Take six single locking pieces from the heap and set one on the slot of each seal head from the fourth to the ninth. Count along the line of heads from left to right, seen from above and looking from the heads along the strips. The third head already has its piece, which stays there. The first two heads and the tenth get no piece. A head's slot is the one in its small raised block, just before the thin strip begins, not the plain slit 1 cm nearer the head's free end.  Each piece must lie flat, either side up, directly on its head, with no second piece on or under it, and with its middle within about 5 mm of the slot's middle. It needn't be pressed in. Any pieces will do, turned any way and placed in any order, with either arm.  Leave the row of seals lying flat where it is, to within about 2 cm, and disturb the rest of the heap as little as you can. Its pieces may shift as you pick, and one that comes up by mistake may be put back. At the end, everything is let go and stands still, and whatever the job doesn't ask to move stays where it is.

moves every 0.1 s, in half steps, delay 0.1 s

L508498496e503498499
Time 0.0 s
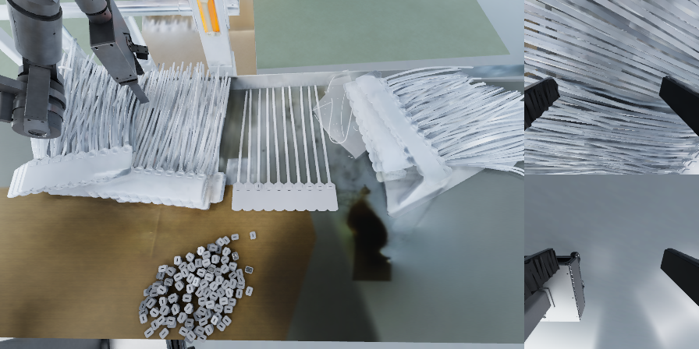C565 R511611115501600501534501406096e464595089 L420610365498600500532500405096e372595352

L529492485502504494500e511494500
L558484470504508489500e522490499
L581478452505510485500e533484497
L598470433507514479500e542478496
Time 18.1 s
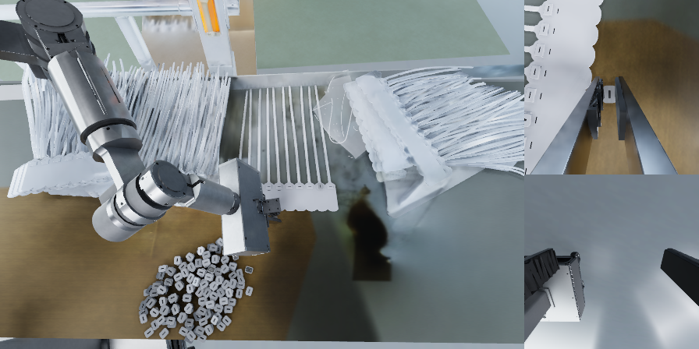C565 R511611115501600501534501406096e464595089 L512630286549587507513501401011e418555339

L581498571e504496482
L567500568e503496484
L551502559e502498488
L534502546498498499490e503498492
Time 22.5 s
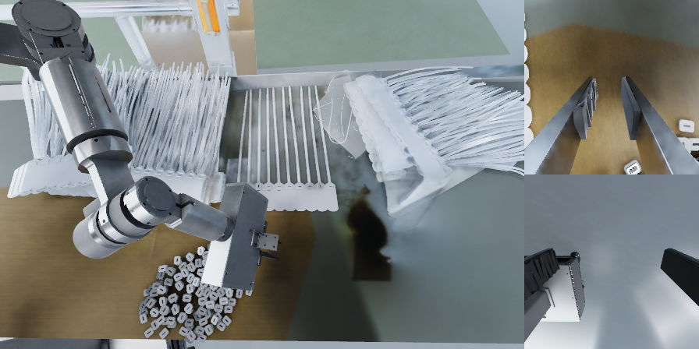C565 R511611115501600501534501406096e464595089 L503629262550586490481500402022e419554336

L444506461501512503500e499500502
L479502486e499500502
hold
hold
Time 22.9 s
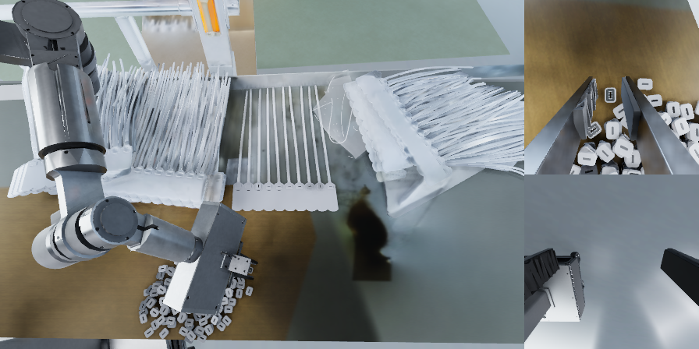C565 R511611115501600501534501406096e464595089 L493630255548587487474500404022e419555336

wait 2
L500504500
L498506499
L498508499
L498508499
L498506499
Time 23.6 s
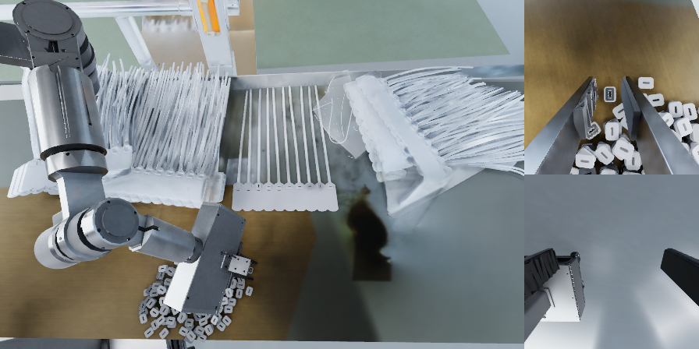C565 R511611115501600501534501406096e464595089 L492631255548587487474500404022e419555336

L500506500
L500504500
L500504500
L500506500
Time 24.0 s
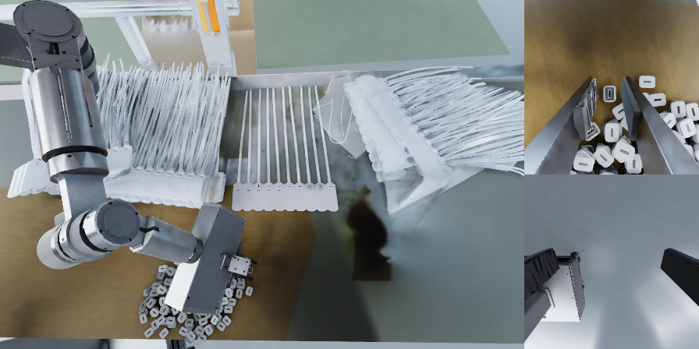C565 R511611115501600501534501406096e464595089 L492632255548587487474500404022e419556336

L498506499
L498504499
L500504500
L500506500
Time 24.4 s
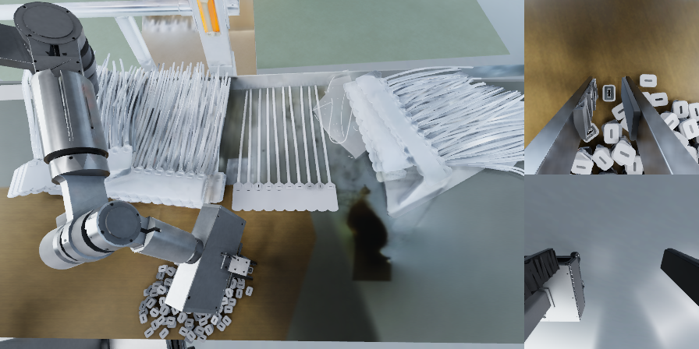C565 R511611115501600501534501406096e464595089 L492633255548587487474500404022e418556336

L500506500
L500504500
L500504500
hold
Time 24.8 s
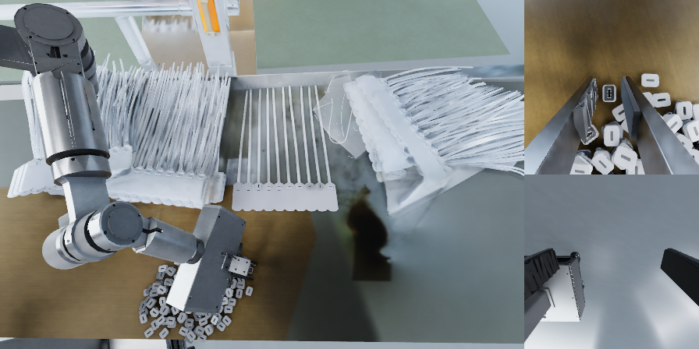C565 R511611115501600501534501406096e464595089 L492634255548587487474500404022e418556336

hold
hold
hold
L500500500500500500477
L500500500500500500478
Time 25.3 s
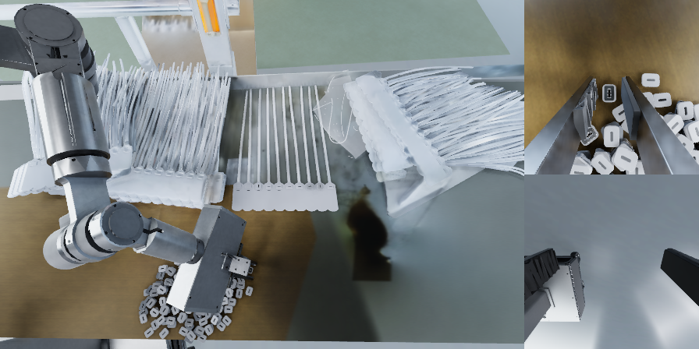C565 R511611115501600501534501406096e464595089 L492634255548587487474500404010e418556336

L500500500500500500490
L500500500500500500490
L500500500500500500490
L500488500
L500476500
L500472500
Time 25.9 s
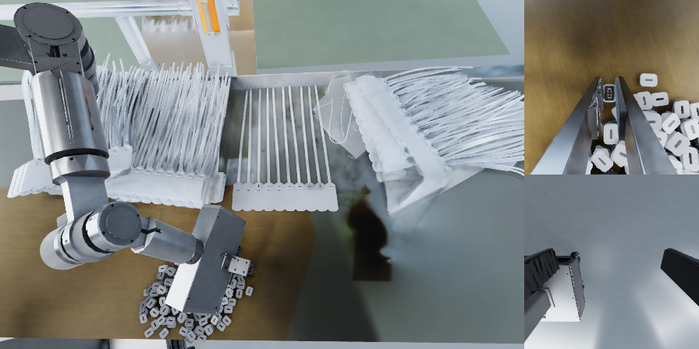C565 R511611115501600501534501406096e464595089 L492632255548587487474500404011e419556336

L500484500
L503496499
hold
hold
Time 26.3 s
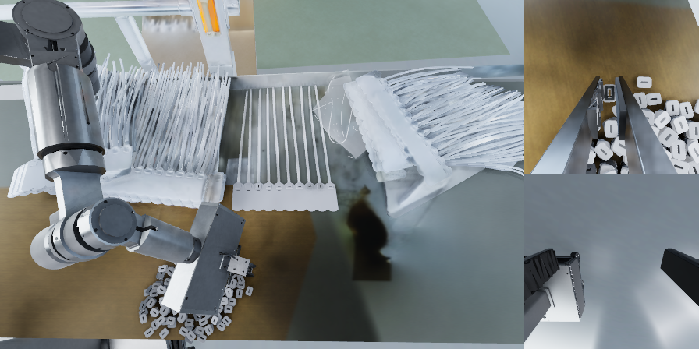C565 R511611115501600501534501406096e464595089 L492630255548587487474500404011e419555337

hold
L506498506e498502506
L524498523e496502511
L545498548e494504517
L561498568e492504523
L569498586e491504524
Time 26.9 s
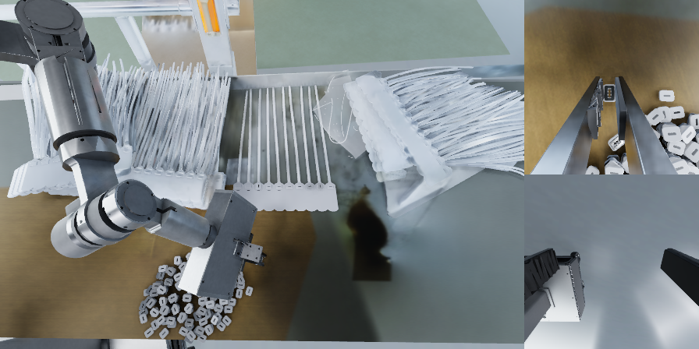C565 R511611115501600501534501406096e464595089 L501630264548587487473500404011e418555340

L572500602e491506526
L569502610e489506526
L562502613e489506524
L551504607e489506524
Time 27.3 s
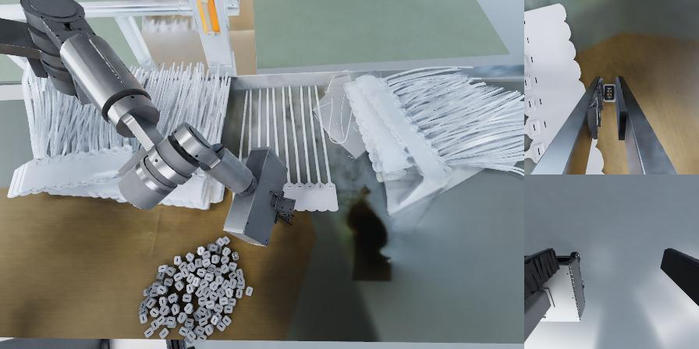C565 R511611115501600501534501406096e464595089 L517630288548587487473500404011e416557346

L539506594e491504520
L527506573e492504516
L514504543e494502511
L505500515e498500506
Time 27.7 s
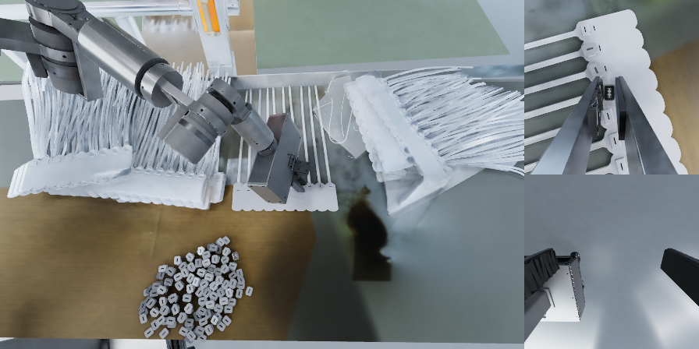C565 R511611115501600501534501406096e464595089 L523631304548587487473500404011e414557349

hold
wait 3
L500502500
L500504500
L500506500
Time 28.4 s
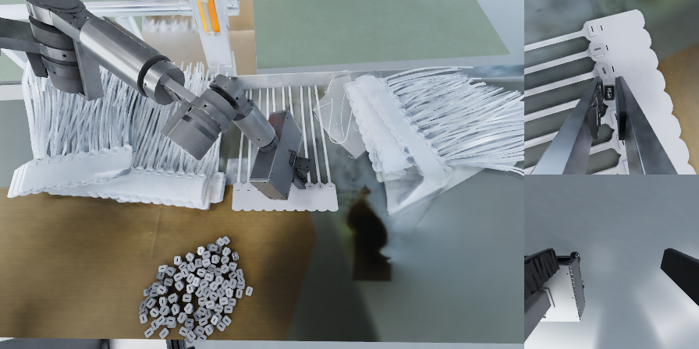C565 R511611115501600501534501406096e464595089 L523631304548587487474500404011e414557349

L501506498
hold
L498504499
L500506500
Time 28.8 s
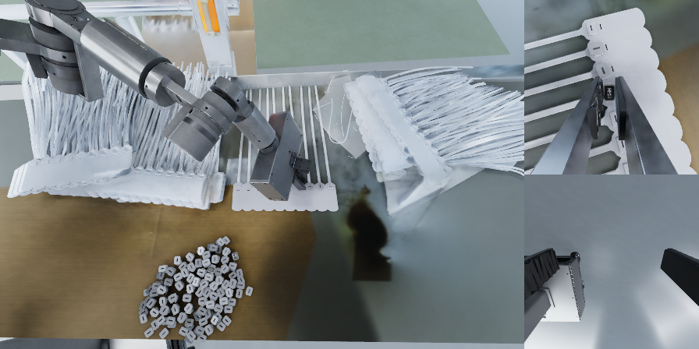C565 R511611115501600501534501406096e464595089 L523632304548587487474500404011e414557349

L500506500
L498504499
L500506500
L500506500
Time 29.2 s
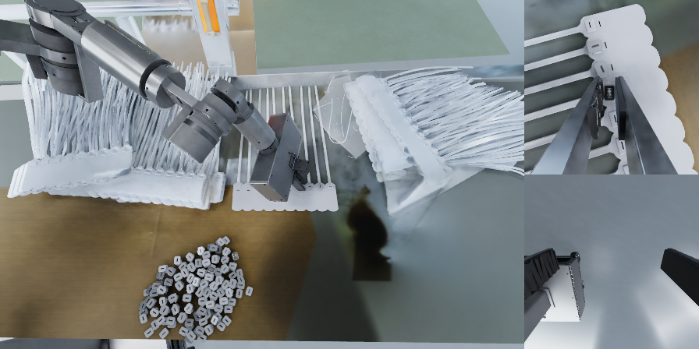C565 R511611115501600501534501406096e464595089 L524633304548587487474500404011e414558349

hold
hold
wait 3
L500500500500500500514
L500502500500500500512
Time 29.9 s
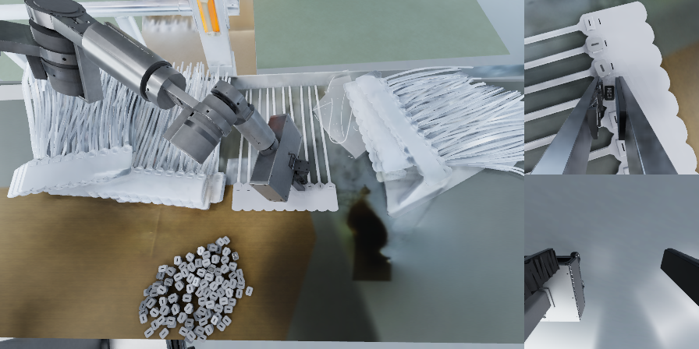C565 R511611115501600501534501406096e464595089 L523633304548587487474500404015e414558348

L500490500
L500476500
L502482501
L502494501
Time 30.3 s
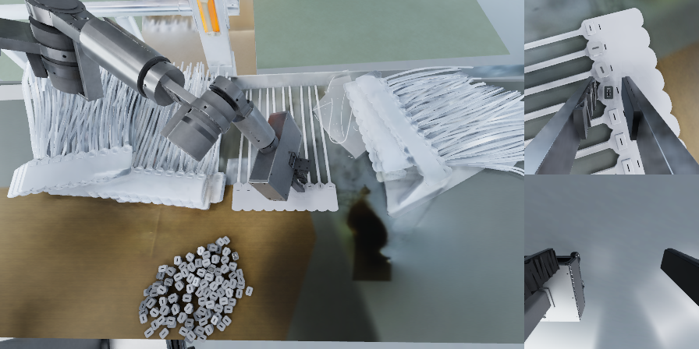C565 R511611115501600501534501406096e464595089 L523631304548587487473500404023e414557349

hold
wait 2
L495500485e501500498
L484500443e505500485
L469500396500502500500e512498466
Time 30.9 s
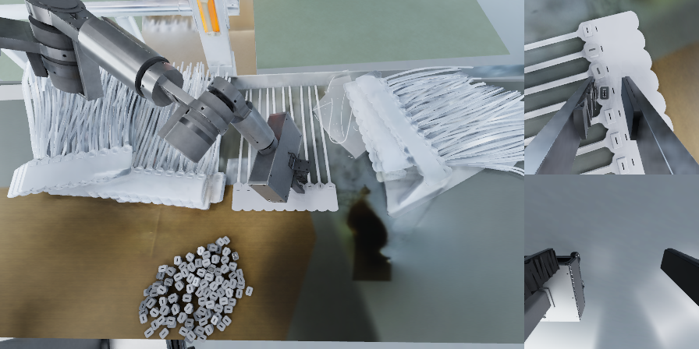C565 R511611115501600501534501406096e464595089 L522630298548587487474500403022e415557347

L450500361502504501500e516494455
L433502342502506501500e518492445
L422504338e517492440
L414506353500504500500e514492441
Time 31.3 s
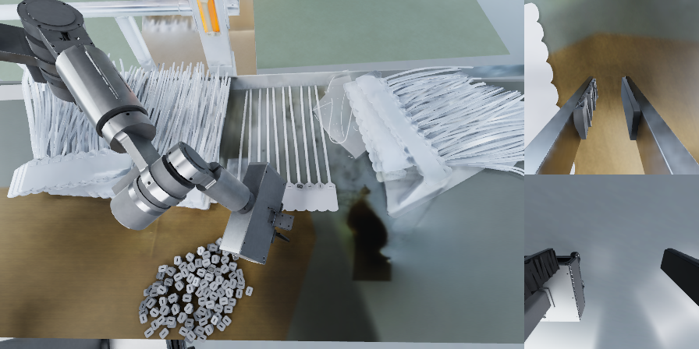C565 R511611115501600501534501406096e464595089 L508631265547587487472500404022e418556337

L419506376e512492449
L433506408499504497500e508494460
L457502447e503496480
L485502482e501498492
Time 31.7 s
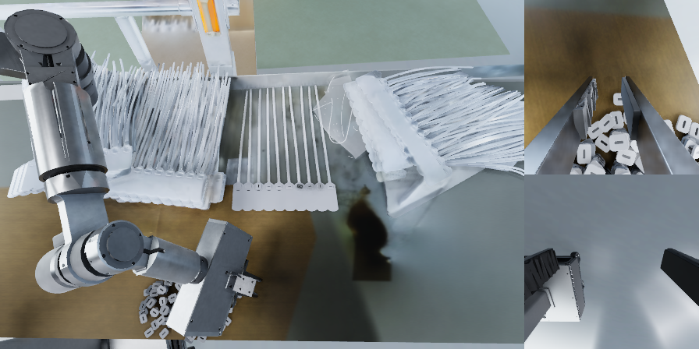C565 R511611115501600501534501406096e464595089 L493632245548586485470500405022e420554328

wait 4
L500502500
L498504499
L498504499
L498504499
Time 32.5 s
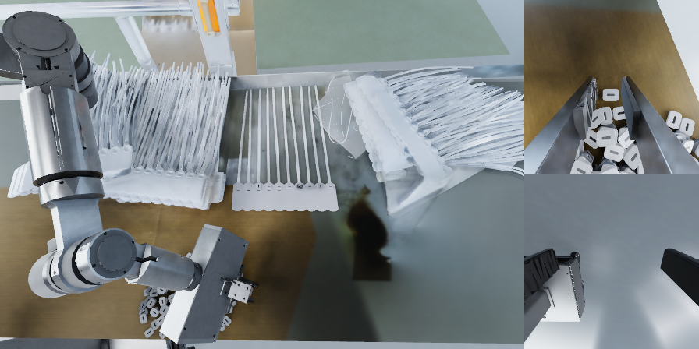C565 R511611115501600501534501406096e464595089 L493632244548586485470500405022e420554328

L498504499
L500506500
L500506500
L500504500
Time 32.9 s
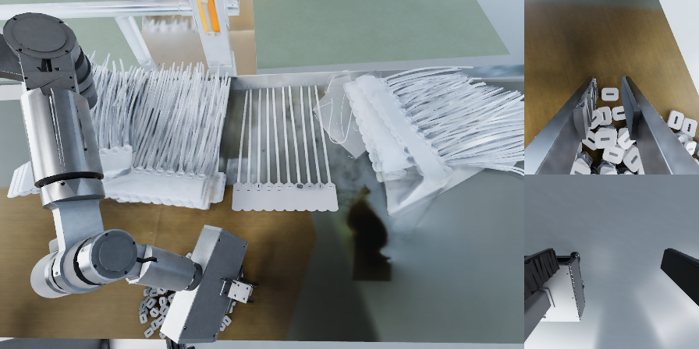C565 R511611115501600501534501406096e464595089 L493633244548586485470500405022e420555327

L500504500
L499506502
L499506502
L500506500
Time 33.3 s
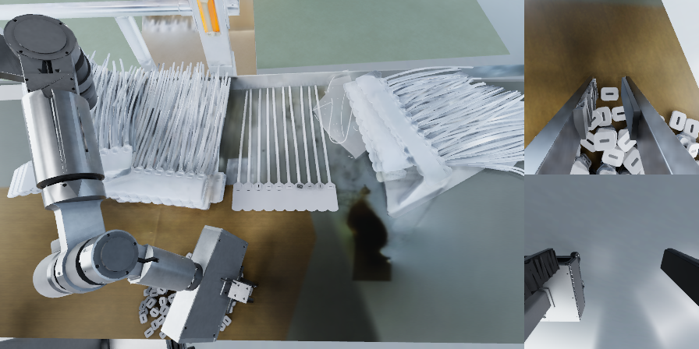C565 R511611115501600501534501406096e464595089 L493634244548586485470500405022e420555327

hold
hold
hold
hold
L498500499500500500478
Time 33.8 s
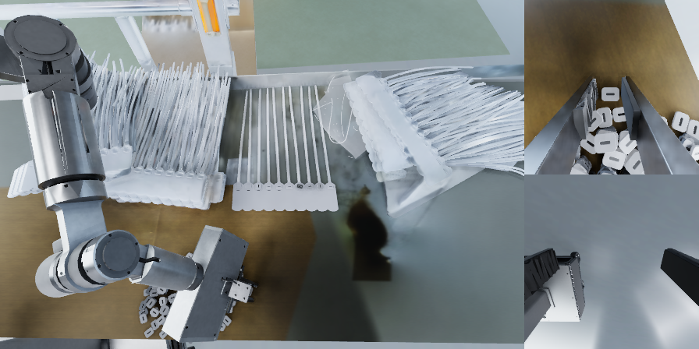C565 R511611115501600501534501406096e464595089 L493635244548586485470500405022e420555327

L498500499500500500478
L500502500500500500486
L500500500500500500486
L500500500500500500486
L500488500
L500476500
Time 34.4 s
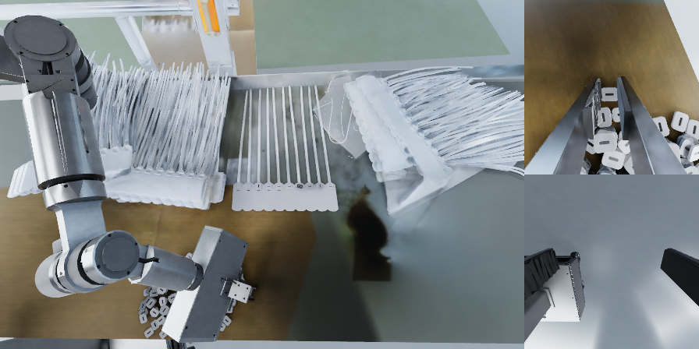C565 R511611115501600501534501406096e464595089 L493634244548586485470500405015e420555327

L500472500
L500472500
L502482501
L502494501
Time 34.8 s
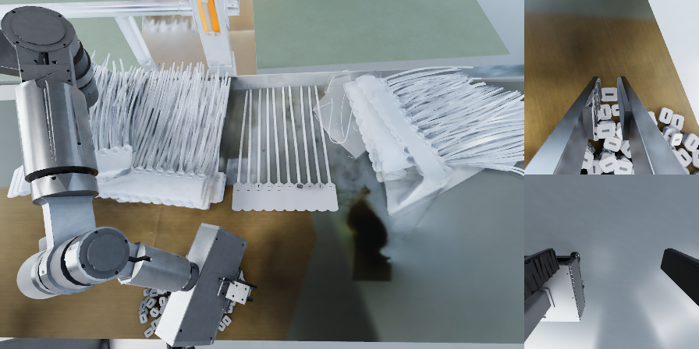C565 R511611115501600501534501406096e464595089 L493629244548586485470500405015e421553328

hold
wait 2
L507502511e500500506
L525504543501500503490e496504524
L547506583e490508545
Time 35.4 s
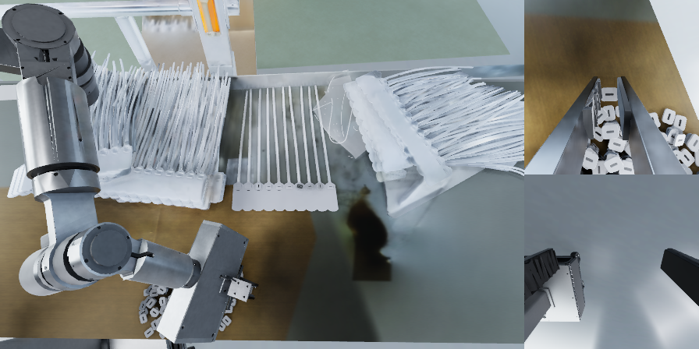C565 R511611115501600501534501406096e464595089 L495629249547587485469501405015e420553332

L560508617499500504490e484512564
L565508644e478512575
L564508659e475510576
L557506661e472508573
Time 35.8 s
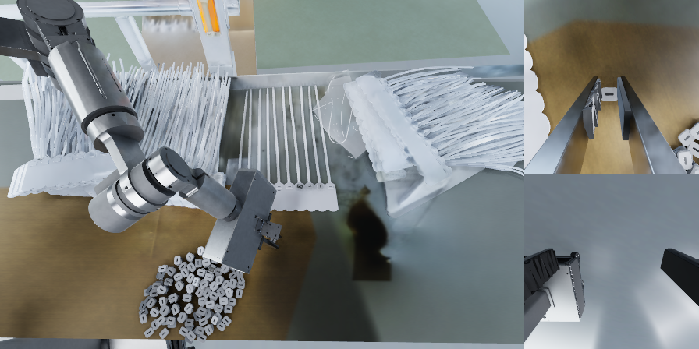C565 R511611115501600501534501406096e464595089 L508630274546587484468500405014e417555344

L545502648499498497490e473506565
L532500618499498496490e476506551
L516502574e486502529
L504502525e497500509
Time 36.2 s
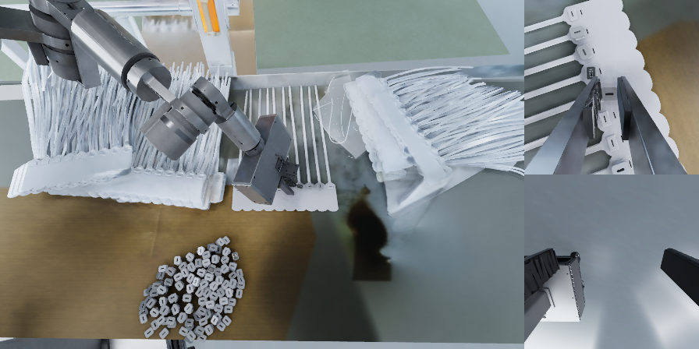C565 R511611115501600501534501406096e464595089 L517630302548586484469500405014e412556356

L501500504
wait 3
L500502500
L503504499
L503504499
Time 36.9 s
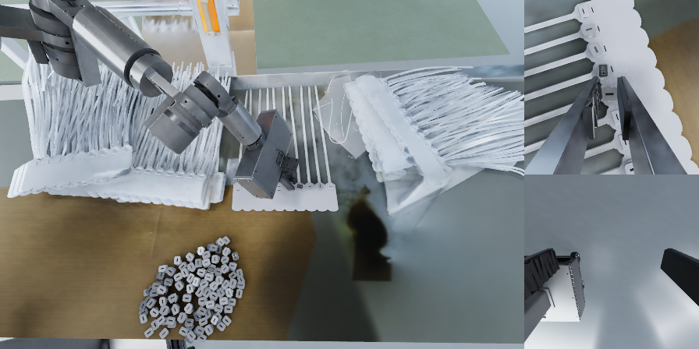C565 R511611115501600501534501406096e464595089 L517631304548586485469500405014e412557357

L501504498
L498504499
L500504500
L500506500
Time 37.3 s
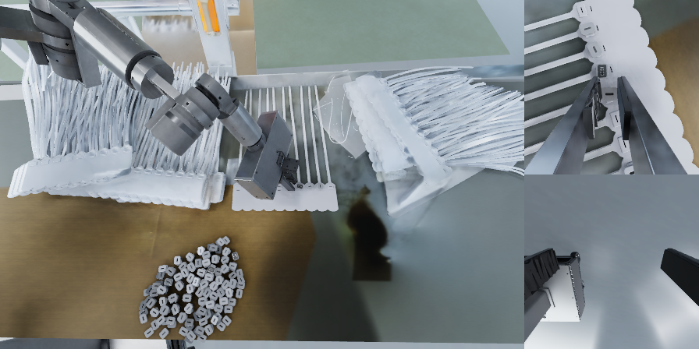C565 R511611115501600501534501406096e464595089 L517631304548586485469500405015e412557357

L500506500
L500506500
L500506500
L500506500
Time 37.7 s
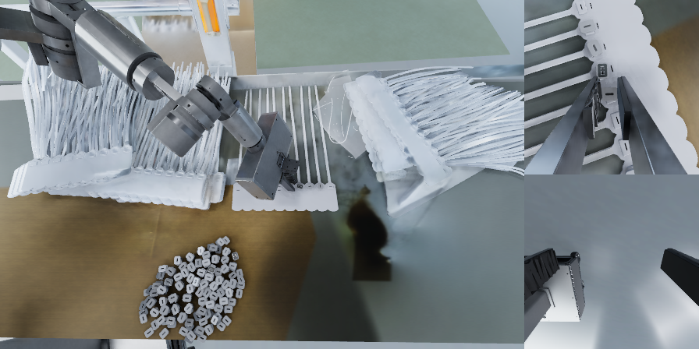C565 R511611115501600501534501406096e464595089 L517633304548586485469500405015e412557356

L498502499
hold
hold
hold
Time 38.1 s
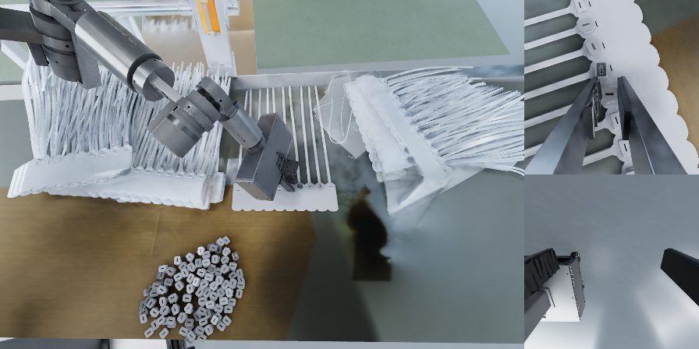C565 R511611115501600501534501406096e464595089 L517633304548586485469500405015e411557356

hold
L500502500500500500514
L500502500500500500508
L500488500
L500476500
L502482501
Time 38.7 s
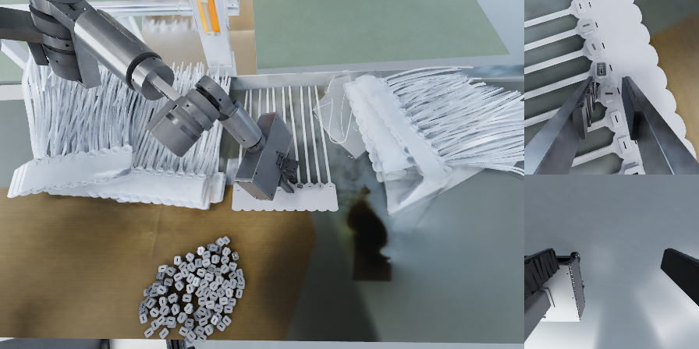C565 R511611115501600501534501406096e464595089 L517632304548587485469500405023e412557357

L502494501
hold
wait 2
L498500493e501500498
L493498478499498502500e505496493
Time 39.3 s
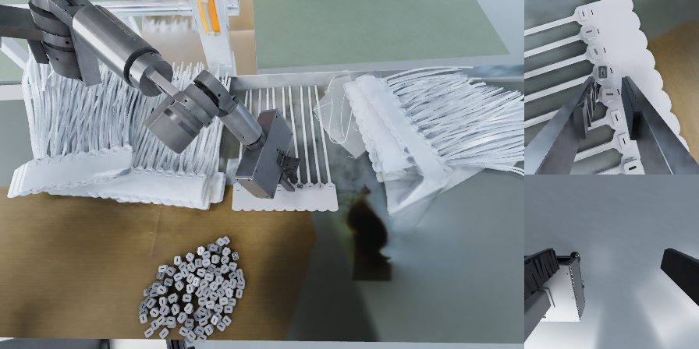C565 R511611115501600501534501406096e464595089 L517630303548587485469500405022e412556357

L484496460499496504500e511492487
L477492445498494506500e515488482
L469492432498494506500e519484477
L462492423500492506500e520482473
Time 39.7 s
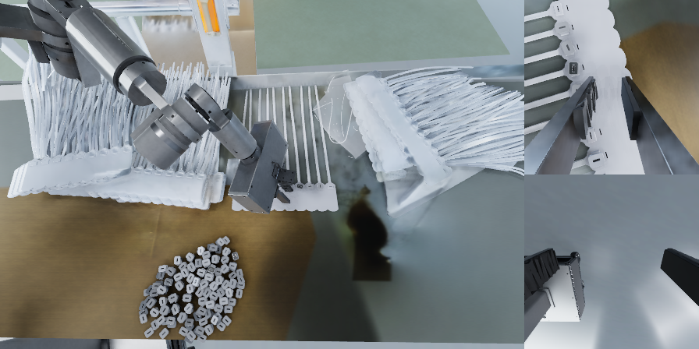C565 R511611115501600501534501406096e464595089 L513629294545588485474498404022e414554354

L454492422499490508500e521480469
L447492422500490506500e521476469
L441494426502488505500e523474466
L437496433504488506500e524474464
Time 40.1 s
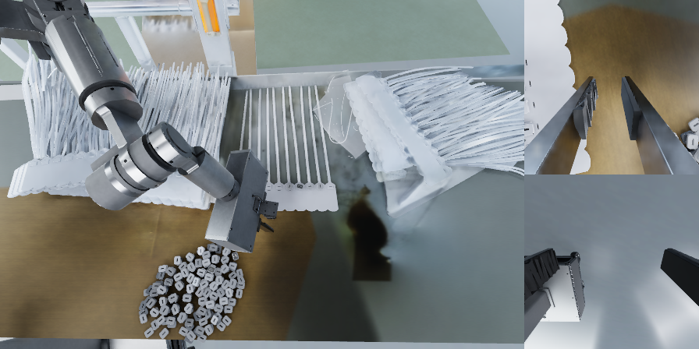C565 R511611115501600501534501406096e464595089 L500627275541591490484496401022e420549346

L436496441505488504500e522474463
L439498451506486502500e519472464
L441500462506486500500e519472464
L444498472506488500500e516476467
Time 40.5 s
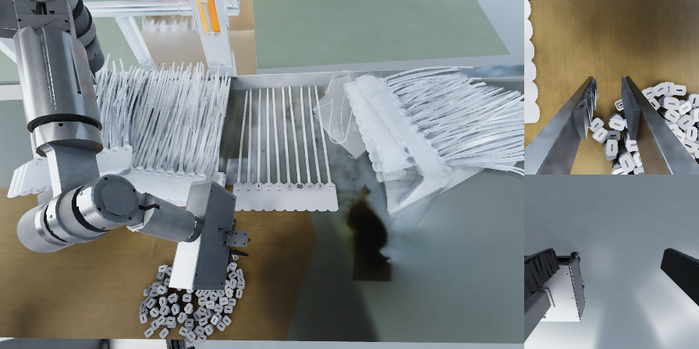C565 R511611115501600501534501406096e464595089 L486627264540592498496500400022e424543339

L450500480506488500500e513478471
L459500485505488498500e511480474
L467500490503492497500e509484480
L477500494503494497500e505488487
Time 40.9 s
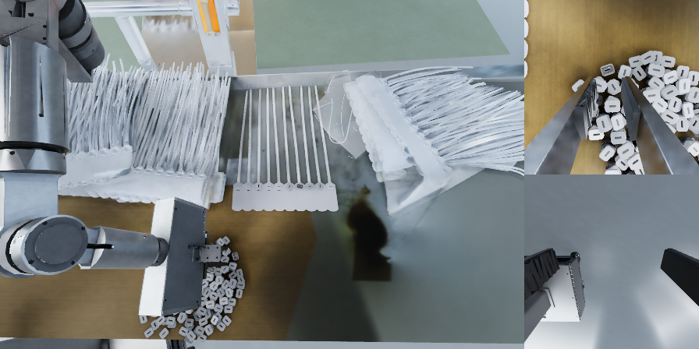C565 R511611115501600501534501406096e464595089 L476627261540591505504504400022e427539333

L488500498e503494491
L496500499e501498498
hold
hold
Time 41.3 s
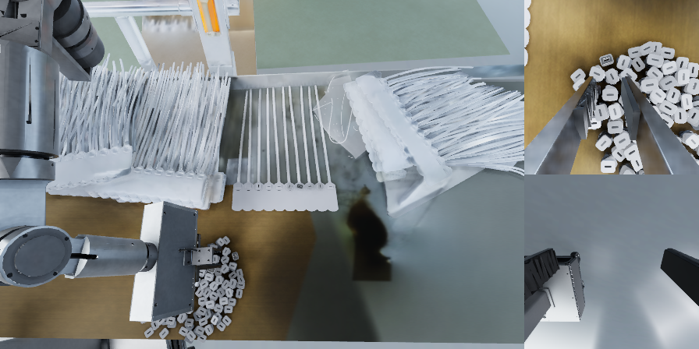C565 R511611115501600501534501406096e464595089 L475627260541591507506505400022e427538332

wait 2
L498502499
L497506501
L497506501
L497506501
L498506499
L498504499
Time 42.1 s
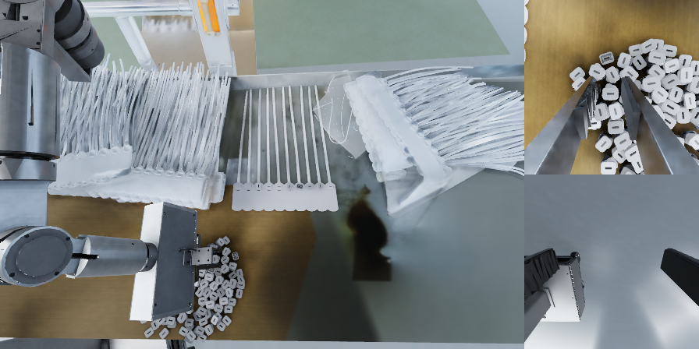C565 R511611115501600501534501406096e464595089 L474628261541591507506505400022e427538332

L500504500
L500506500
L500506500
L500506500
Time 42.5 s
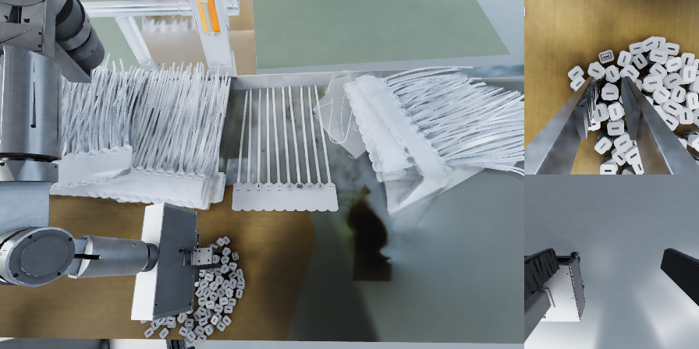C565 R511611115501600501534501406096e464595089 L474629261541591507506505400022e427539332

L500506500
L500504500
L500504500
L500504500
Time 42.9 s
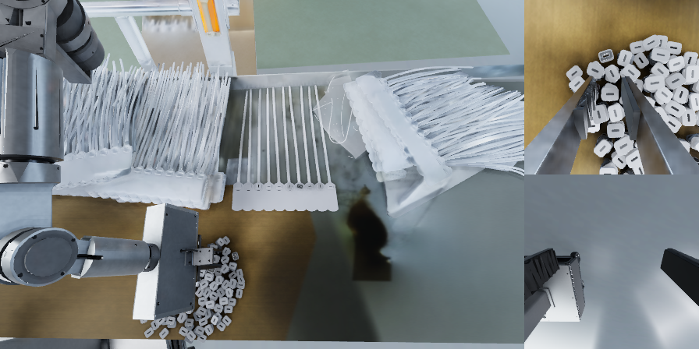C565 R511611115501600501534501406096e464595089 L474630261541591507506505400022e427539332

hold
hold
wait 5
L500500500501500498478
L500500500501500498478
